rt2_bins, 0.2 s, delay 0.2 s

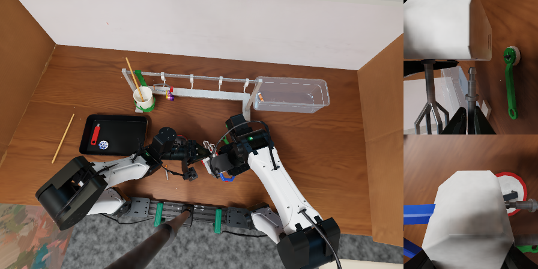R 176 -124 146, -7 24 -97, 85 52 7, 41. L 211 -56 136, 13 -94 -32, -12 31 -94, 5. Camera 17 -44 871, 34 2 -94, 10 -100 1

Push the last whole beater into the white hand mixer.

0 128 128 128 128 128 128 255 128 128 128 128 128 128 255
